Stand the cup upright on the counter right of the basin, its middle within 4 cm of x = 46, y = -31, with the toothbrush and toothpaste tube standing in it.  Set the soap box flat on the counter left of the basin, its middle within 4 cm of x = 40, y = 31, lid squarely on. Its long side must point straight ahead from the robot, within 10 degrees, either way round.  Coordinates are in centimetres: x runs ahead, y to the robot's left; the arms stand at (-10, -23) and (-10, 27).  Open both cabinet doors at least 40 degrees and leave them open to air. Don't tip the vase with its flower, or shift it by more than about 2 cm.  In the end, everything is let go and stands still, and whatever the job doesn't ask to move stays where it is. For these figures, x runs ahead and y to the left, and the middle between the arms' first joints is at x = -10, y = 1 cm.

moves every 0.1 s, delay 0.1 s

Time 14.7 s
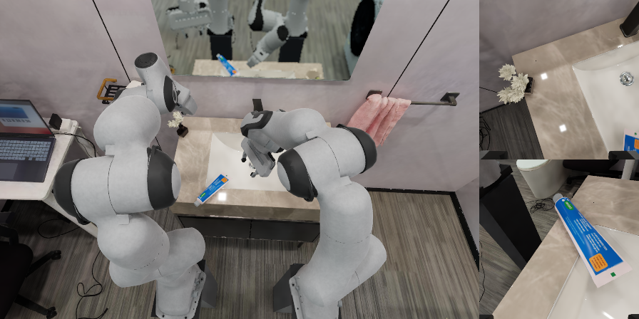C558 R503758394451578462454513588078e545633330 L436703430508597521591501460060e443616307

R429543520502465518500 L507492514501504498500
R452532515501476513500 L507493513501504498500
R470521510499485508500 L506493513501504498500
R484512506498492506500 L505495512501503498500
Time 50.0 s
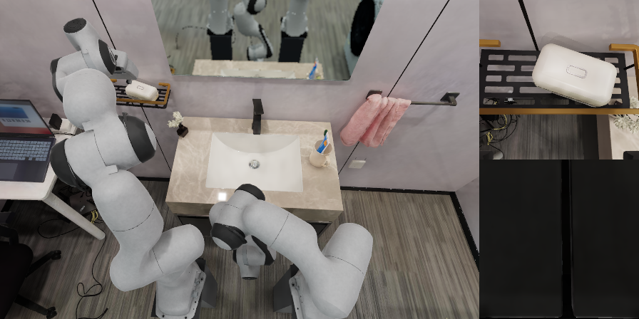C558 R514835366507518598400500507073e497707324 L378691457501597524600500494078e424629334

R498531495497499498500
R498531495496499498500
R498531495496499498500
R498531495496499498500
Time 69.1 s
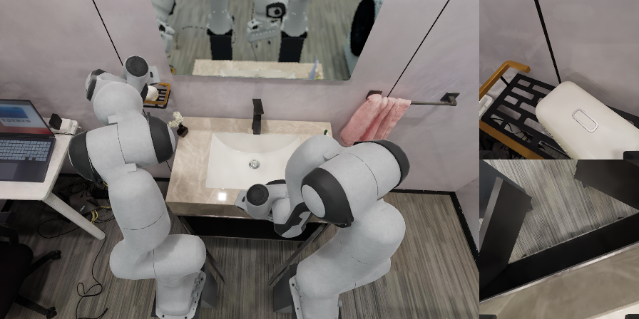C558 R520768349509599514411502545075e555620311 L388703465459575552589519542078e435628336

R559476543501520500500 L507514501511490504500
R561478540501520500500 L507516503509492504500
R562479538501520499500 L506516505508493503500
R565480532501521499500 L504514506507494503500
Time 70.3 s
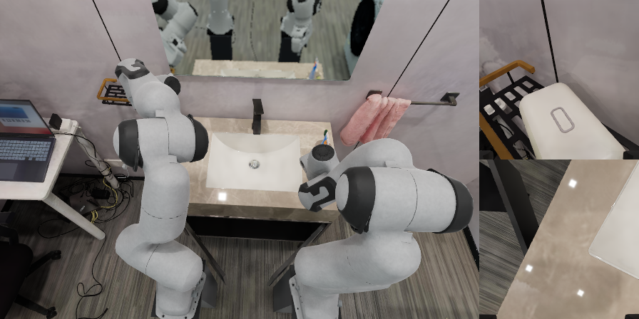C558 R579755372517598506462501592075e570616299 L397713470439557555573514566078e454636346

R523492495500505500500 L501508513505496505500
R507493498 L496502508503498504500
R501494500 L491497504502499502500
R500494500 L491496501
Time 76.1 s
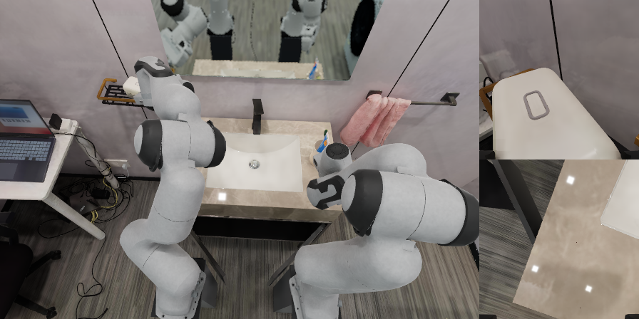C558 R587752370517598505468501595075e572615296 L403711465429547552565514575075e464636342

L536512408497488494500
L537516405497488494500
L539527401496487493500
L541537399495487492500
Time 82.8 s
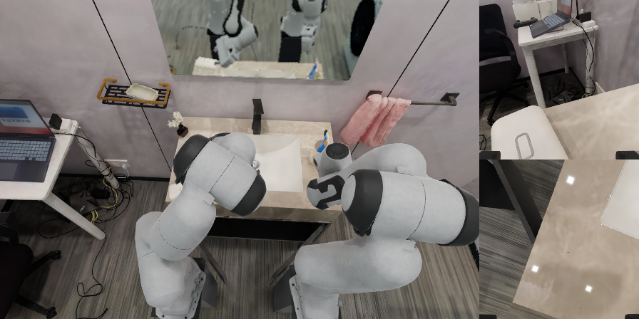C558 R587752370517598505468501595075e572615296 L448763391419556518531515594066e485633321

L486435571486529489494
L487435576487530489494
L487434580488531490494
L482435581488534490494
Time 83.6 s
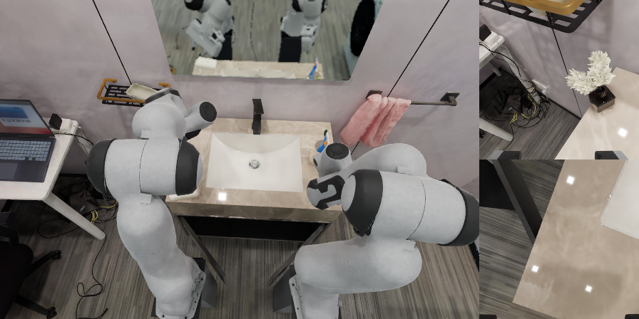C558 R587752370517598505468501595075e572615296 L435728429451579537581525553040e452619318

L489482539494518497494
L490486534496515498500
L484484539495518498494
L477483542494519498505
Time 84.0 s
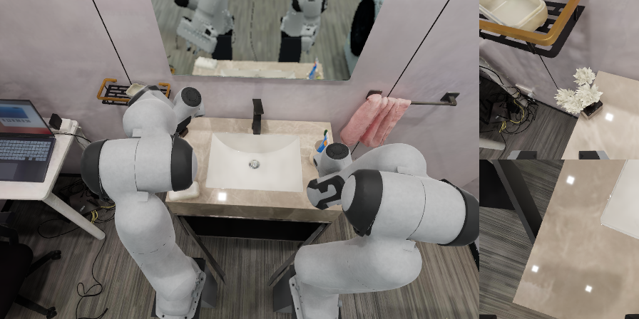C558 R587752370517598505468501595075e572615296 L431722436462584539590523537026e449619319

L473484544493521498500
L470486546493521498500
L468490546493521499500
L468493547492521499500
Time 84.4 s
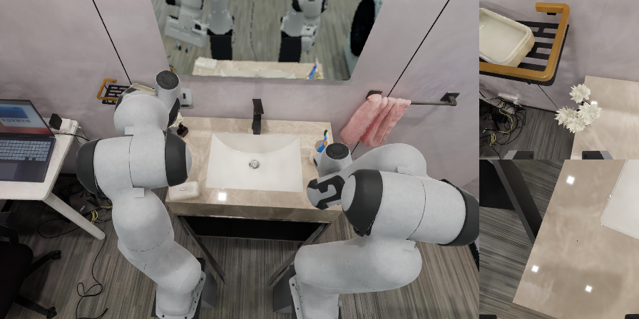C558 R587752370517598505468501595075e572615296 L423714444477589539597519515028e446620321

L466495549490523498500
L464495552489524497500
L462495553489524497500
L462496554489523497500
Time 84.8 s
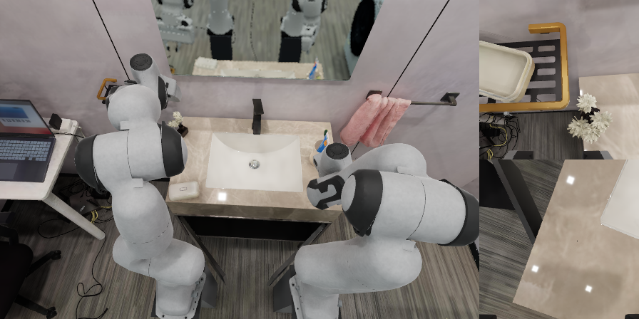C558 R587752370517598505468501595075e572615296 L413709452491593534598514489028e443623327

L465498551490520497500
L469501549491518497500
L479506540494512498500
L487511531497507499500
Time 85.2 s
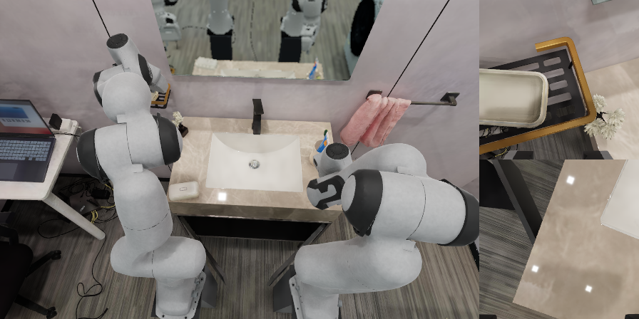C558 R587752370517598505468501595075e572615296 L403704461502597526594507467028e438628336

L493513523
L496513517
L496511514
L495510513
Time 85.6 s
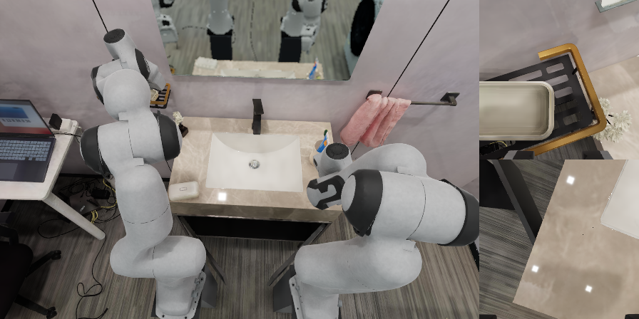C558 R587752370517598505468501595075e572615296 L402705464503597524592507462028e437631341

L494509512
L495507510
L497504507
L500500503
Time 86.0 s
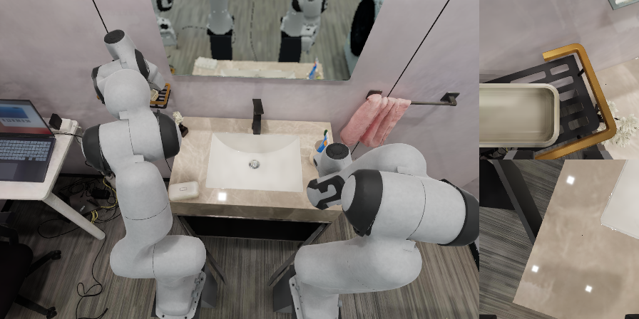C558 R587752370517598505468501595075e572615296 L400707467503597524592506462028e436634343

L501497500
L502496498
L501497497
L501498497
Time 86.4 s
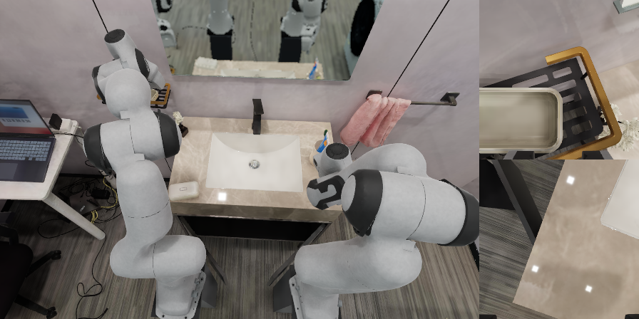C558 R587752370517598505468501595075e572615296 L400707468503597524592506462028e436635345

L501499496
L501499496
L501499496
L501499496
L501499496
L501499496
L501499496
L501500497
L501501497
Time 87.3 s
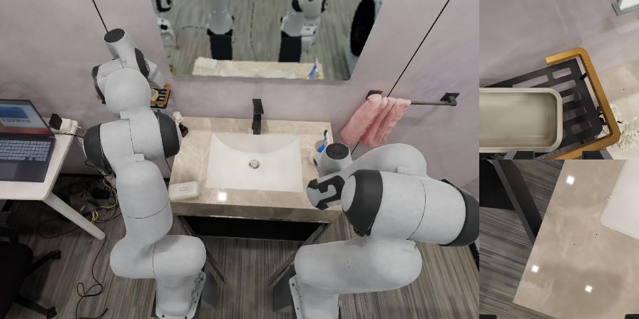C558 R587752370517598505468501595075e572615295 L400707468503597524592506462028e436634344

L501501498
hold
hold
hold
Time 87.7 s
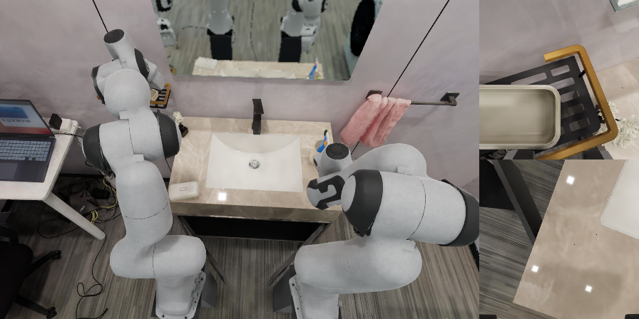C558 R587752370517598505468501595075e572615295 L400707467504597524592506462028e436634344

hold
hold
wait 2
L500514508
L501528514
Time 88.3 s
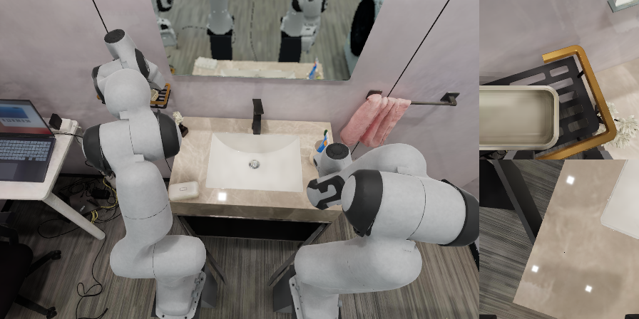C558 R587752370517598505468501595075e572615295 L401707467504597524592506462028e436634344

L502541520
L503550525
L501548523
L499541521
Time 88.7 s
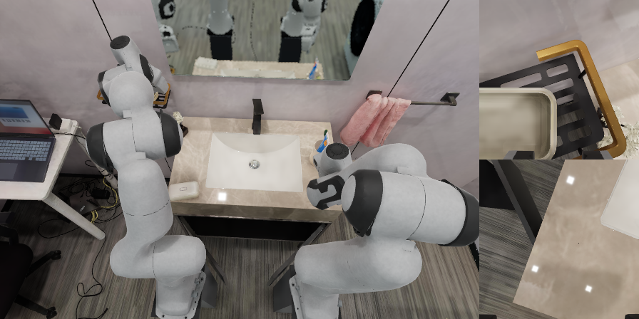C558 R587752370517598505468501595075e572615295 L402716469503597524592506462028e436637347

L497533518
L496527516
L496525514
L495526513
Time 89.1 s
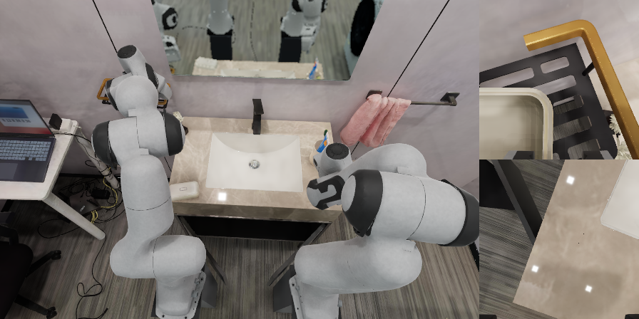C558 R587752370517598505468501595075e572615295 L403726471502597523593507463028e436641351

L495520512
L496515512
L496509511
L497506511
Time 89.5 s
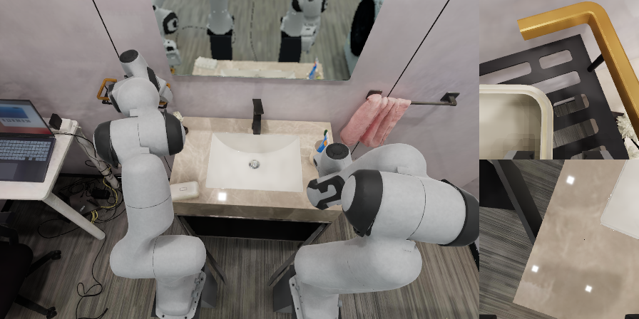C558 R587752370517598505468501595075e572615295 L402730471502597523593507463028e436642352

L497505511501501499495
L497505511501501499495
L496505511501501500494
L497505509501501500494
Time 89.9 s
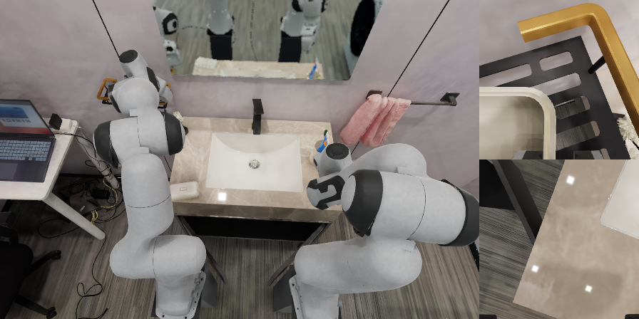C558 R587752370517598505468501595075e572615295 L402730472503597524593506463019e436643353

L498504507500500500494
L500502504500500500494
L501499501500500500495
L501498499500500500495
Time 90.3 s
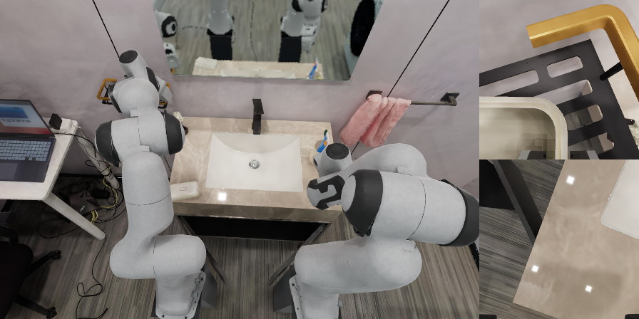C558 R587752370517598505468501595075e572615295 L401732474503597524592507462009e435645355

L501497497500500500495
L500497497500500500495
L500497497500500500495
L500497497500500500507
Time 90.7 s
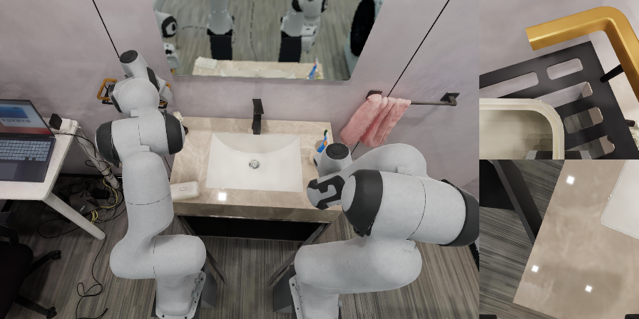C558 R587752370517598505468501595075e572615295 L401732475503597524592507462005e435646355

L500497497
L500497497
L500497497
L500497497
L500498497
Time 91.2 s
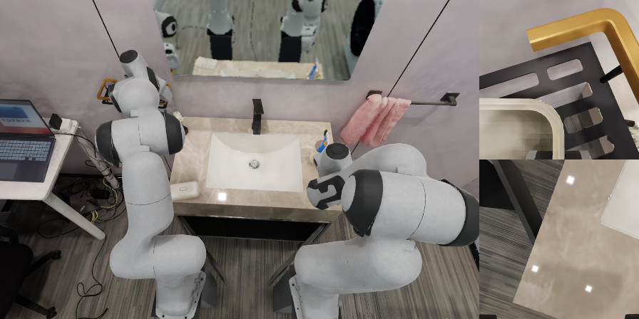C558 R587752370517598505468501595075e572615295 L401732475503597525592507462005e435645355

L500499497
L500501496
L501502496
L501502496
L501501497
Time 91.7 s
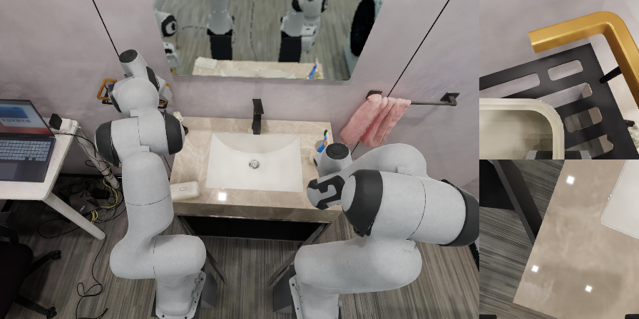C558 R587752370517598505468501595075e572615295 L401731474503597525592507462005e435645355

hold
hold
hold
hold
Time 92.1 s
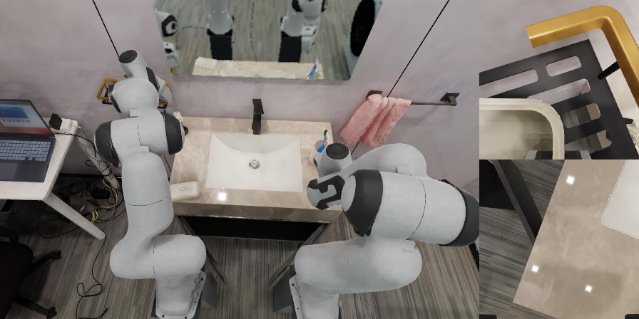C558 R587752370517598505468501595075e572615295 L401731474503597524592506462005e435645354

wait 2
L501490501
L501480502
L500467501
L499458501
L500453496499495500500
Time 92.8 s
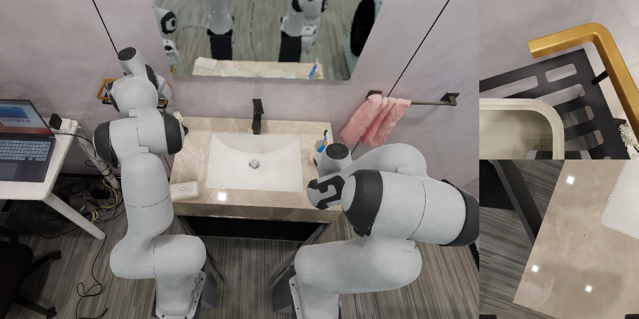C558 R587752370517598505468501595075e572615295 L402727474504597525592506462005e435643353

L501452491499490501500
L505466480499479501500
L510481468500469500500
L516495456500461499500
